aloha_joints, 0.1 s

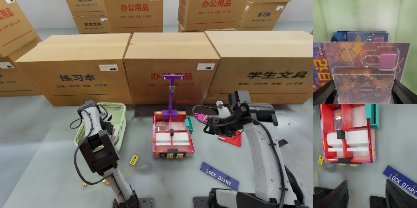R joints -5 77 98 -93 -18 1, 244 -172 295, 32 28 -91, -2 -95 -30, 51. L joints 29 113 102 -77 0 33, 335 385 128, 2 1 -100, -7 -100 -1, 68. Camera -71 69 822, 68 1 -73, -1 -100 -2
[0.502, 1.979, 1.782, -1.348, -0.002, 0.573, 0.70, -0.093, 1.350, 1.714, -1.623, -0.310, 0.021, 0.52]

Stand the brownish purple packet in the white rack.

[0.481, 1.932, 1.862, -1.379, -0.008, 0.545, 0.57, -0.036, 1.353, 1.673, -1.644, -0.469, -0.021, 0.51]
